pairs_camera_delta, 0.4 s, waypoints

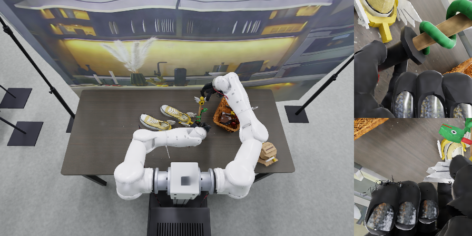R 184 -123 1275, -37 83 43, 17 51 -84, 8, tips 14 -149 196, 11 -158 188, 2 -128 109, 15 -127 98, 24 -125 89. L 141 59 1388, -55 -14 82, 82 -27 51, 19, tips -10 145 189, -4 166 184, -18 123 105, -6 123 92, 0 126 80. Camera 1347, 2 -47 -88

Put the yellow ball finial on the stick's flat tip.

R: position x=+0 y=+1 z=+0 rotation rx=-0.2 ry=+0.0 rz=+0.4 grip=+22 thumb thumb_x=-12 thumb_y=+11 thumb_z=+7 index index_x=-5 index_y=-10 index_z=+6 little little_x=+0 little_y=+0 little_z=+0 | L: position x=-1 y=-1 z=+0 rotation rx=+0.4 ry=-0.1 rz=+0.0 grip=-19 thumb thumb_x=+0 thumb_y=+0 thumb_z=+0 index index_x=+0 index_y=+0 index_z=+0 ring ring_x=+0 ring_y=+0 ring_z=+0 little little_x=+0 little_y=+0 little_z=+0
